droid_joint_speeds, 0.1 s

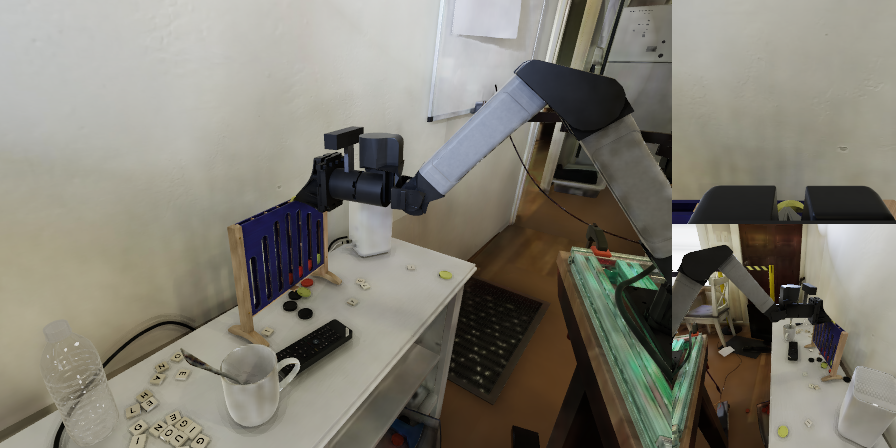R joints -2 129 78 49 11 0, 626 -49 252, 98 -22 -4, -22 -98 0, 0. Camera 318 567 504, 32 -85 -41, -94 -35 0

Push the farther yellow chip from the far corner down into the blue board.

[0.00, 0.00, -0.02, 0.02, 0.00, 0.00, 1.00]
